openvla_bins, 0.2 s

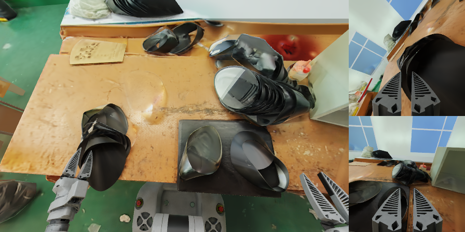R 407 183 416, -2 -68 73, 100 -8 -5, 42. L -384 158 608, -12 -71 69, 66 46 60, 33. Camera 668, -4 -36 -93

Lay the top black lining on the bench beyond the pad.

128 128 128 128 128 128 93 127 127 130 129 127 127 0
